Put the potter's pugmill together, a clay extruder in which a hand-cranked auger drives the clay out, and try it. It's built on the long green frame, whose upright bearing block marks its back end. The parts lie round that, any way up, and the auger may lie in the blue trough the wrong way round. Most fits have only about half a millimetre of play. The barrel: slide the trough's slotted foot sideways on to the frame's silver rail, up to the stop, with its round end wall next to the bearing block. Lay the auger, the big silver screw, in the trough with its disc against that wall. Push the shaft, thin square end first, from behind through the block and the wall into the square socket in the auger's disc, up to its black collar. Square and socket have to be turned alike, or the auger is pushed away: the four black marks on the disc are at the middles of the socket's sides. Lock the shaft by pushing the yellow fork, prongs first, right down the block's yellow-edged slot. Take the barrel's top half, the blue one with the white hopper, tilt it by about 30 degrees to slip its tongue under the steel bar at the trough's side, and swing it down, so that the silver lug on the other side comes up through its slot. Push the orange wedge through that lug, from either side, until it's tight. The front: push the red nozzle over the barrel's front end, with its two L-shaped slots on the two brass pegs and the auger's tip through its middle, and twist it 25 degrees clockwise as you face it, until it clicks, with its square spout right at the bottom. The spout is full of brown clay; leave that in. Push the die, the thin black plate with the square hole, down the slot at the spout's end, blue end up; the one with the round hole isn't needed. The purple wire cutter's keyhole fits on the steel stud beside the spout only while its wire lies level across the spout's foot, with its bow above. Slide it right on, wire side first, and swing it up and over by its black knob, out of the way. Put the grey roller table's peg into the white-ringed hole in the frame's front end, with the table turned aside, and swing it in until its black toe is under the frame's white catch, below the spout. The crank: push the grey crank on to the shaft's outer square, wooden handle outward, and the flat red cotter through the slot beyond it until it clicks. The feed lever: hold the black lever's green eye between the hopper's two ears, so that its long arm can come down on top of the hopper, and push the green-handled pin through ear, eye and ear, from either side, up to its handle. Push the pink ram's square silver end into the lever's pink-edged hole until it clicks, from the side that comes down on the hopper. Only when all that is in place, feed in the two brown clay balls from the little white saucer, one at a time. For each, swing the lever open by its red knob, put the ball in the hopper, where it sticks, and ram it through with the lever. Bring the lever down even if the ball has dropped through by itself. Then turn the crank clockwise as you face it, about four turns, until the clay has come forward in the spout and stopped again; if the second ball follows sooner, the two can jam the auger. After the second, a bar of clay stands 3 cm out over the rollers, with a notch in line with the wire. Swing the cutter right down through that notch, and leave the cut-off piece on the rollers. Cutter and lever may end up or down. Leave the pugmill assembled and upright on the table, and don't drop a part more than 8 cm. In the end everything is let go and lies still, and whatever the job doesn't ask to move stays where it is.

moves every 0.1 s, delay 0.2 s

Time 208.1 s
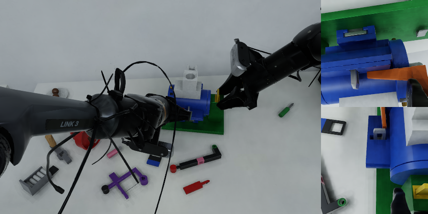C546 R528616368430571509515502599041 L496613364516565574404492528013

R499501500501500500471 L501501496
R499501500501500500471 L501500497
R498501501501500500471
R498501501
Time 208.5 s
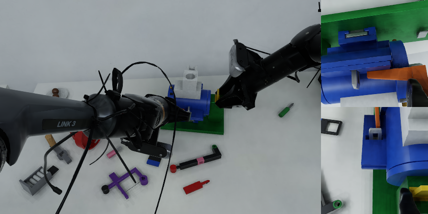C546 R528616370430571510516501599030 L496613363517566574405492529013

R499501500
R499501500
hold
hold
hold
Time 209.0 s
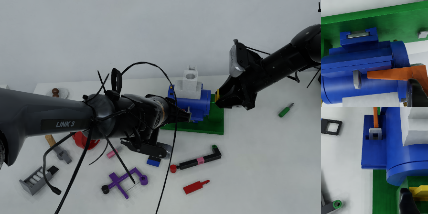C546 R528616370430571510516501599030 L496613363518566573405492530013

hold
hold
L502500500500501499490
L505501500500504499490
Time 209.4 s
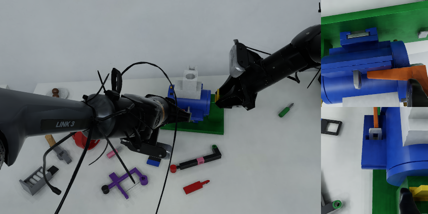C546 R528616370430571511516501599030 L496613363518566573405492530013

L506501500500503498490
L506501499
L505500499
L504500500
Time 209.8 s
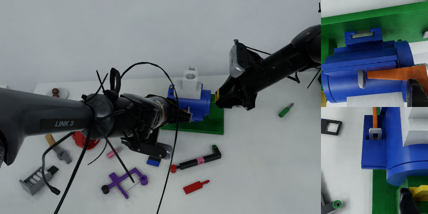C546 R528616370430571511516501599030 L497613363521566572406494533013

L503500501
L503500501
L503500500
L503500500
L503500501
L503500501
L502500501
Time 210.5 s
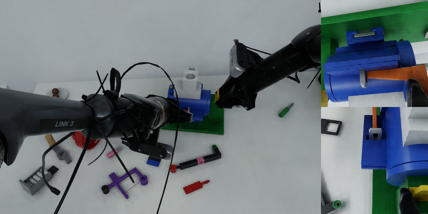C546 R528616370430571511516500599030 L498613363521566572406494533013

hold
hold
hold
hold
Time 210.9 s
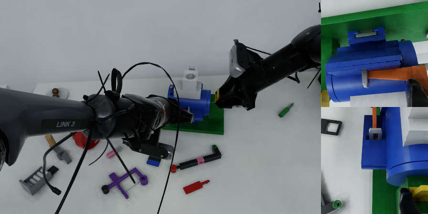C546 R528616370430571511516500599030 L498614363521566572406494533013

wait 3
L501500500
L503500500
L504500500
L505500499
L505500499
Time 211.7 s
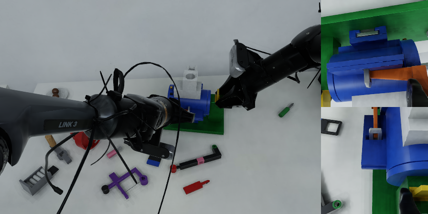C546 R528616370430571511516500599030 L499613363521565573406494533013

L505500499
L503500500
L503500500
L503500500
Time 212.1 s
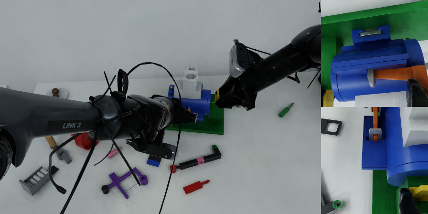C546 R528616370430571511516500599030 L500613362520565573406493532013

L503501500
L503501500
L503500500
L503500500
L502501500
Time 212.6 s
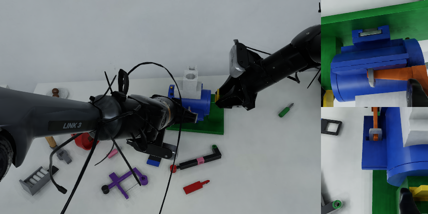C546 R528616370430571511516500599030 L500613363520565573406493532013

L502501499
L502501499
hold
hold
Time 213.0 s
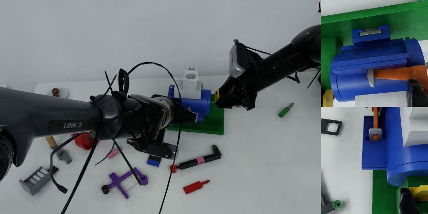C546 R528616370430571511516500599030 L500613363520565573405493532013

L505500499
L508500499
L511501498
L515501497
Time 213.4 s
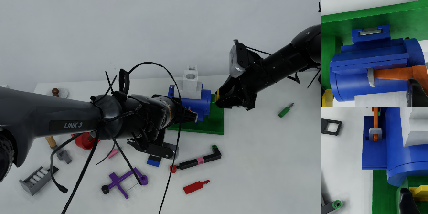C546 R528616370430571511516500599030 L500613363520565573405493531013

L517501496
L519501495499504500490
L521502495499505500490
L523502495499506499490
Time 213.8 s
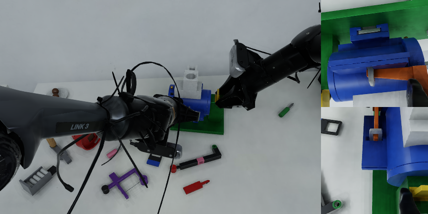C546 R528616370430571511516500599030 L500613363516565574404492527012

L526502494499506498490
L527502493499507498490
L526502493499508498490
L526503493499509497490
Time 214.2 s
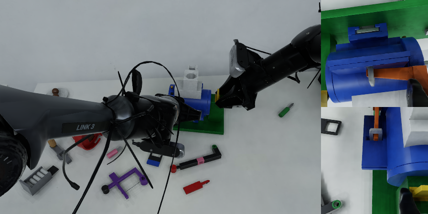C546 R528616370430571511516500599030 L500613363512565575403490524012

L526503493499509497490
L526503492499509497490
L526503492499510497490
L526503492499510497490
L526503492499510497490
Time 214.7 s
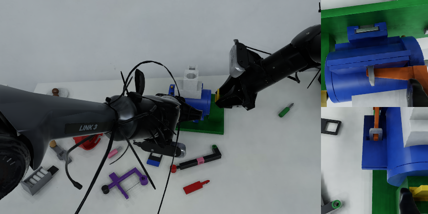C546 R528616370430571511516500599030 L500613363511565575403490523012

L526503492498510497490
L526504492498510497490
L526503492498510497490
L526503492499510497490
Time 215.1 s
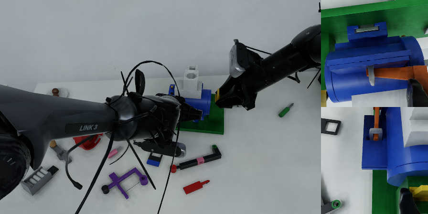C546 R528616370430571511516500599030 L500613364511565576403490523012

L526503492499510497490
L526504492498510497490
L500500500500500500490
hold
L502501499
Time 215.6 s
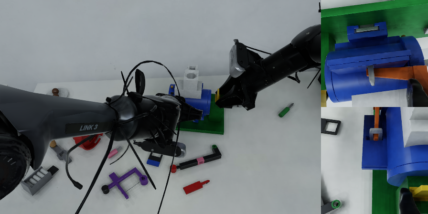C546 R528616370430571511516500599030 L501613364511564576403490523012

L503501499
L499502498499507498490
L495503497498512497490
L497503494499511497490
L500503491501509498490
L500504493500505501490
L500505494497504502490
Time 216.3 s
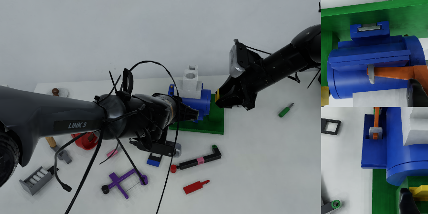C546 R528616370430571511516500599030 L500613364518564575404494528012

L501505496495504503490
L502505497494504503490
L503504498497504502490
L504503498500504501490
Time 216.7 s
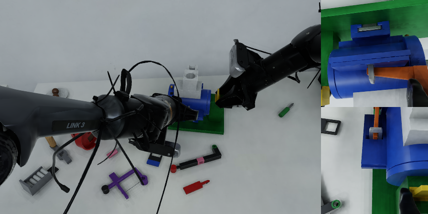C546 R528616370430571511516500599030 L500613364519564574405494529012

L504502496502504501490
L505501495503504501490
L505501494501504501490
L505501493499504501490
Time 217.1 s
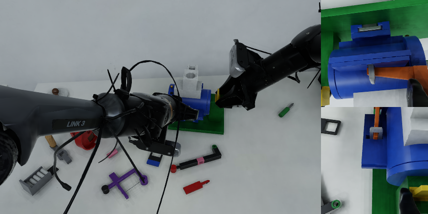C546 R528616370430571511516500599030 L500613364519564574405494529012

L506502493497504502490
L507503493495504502490
L508503494497504502490
L508503494500504501490
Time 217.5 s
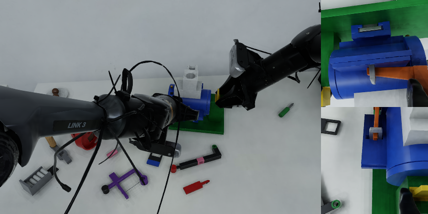C546 R528616370430571511516500599030 L500613364518565574405494529012

L508503494501505501490
L509503494501505501490
L506503495500504501490
L505503495500504501490
